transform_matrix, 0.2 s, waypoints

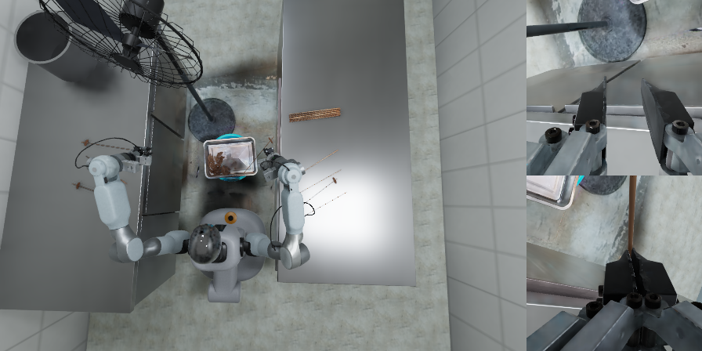R 506 -247 934, 52 37 -77, 69 36 63, 2. L 483 329 932, 44 -16 -88, -87 18 -46, 22. Camera 238 -254 2109, 11 1 -99, 3 -100 0
right matrix: -0.509 0.686 0.519 0.506 0.858 0.356 0.370 -0.247 0.069 0.634 -0.770 0.934; gripper: 0.002
left matrix: -0.236 -0.868 0.436 0.483 -0.970 0.182 -0.163 0.329 0.062 -0.462 -0.885 0.932; gripper: 0.022

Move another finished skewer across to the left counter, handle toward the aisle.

right matrix: -0.529 0.689 0.496 0.504 0.826 0.283 0.487 -0.197 0.195 0.668 -0.718 0.934; gripper: 0.000
left matrix: -0.306 -0.838 0.451 0.474 -0.934 0.174 -0.311 0.289 0.182 -0.517 -0.837 0.942
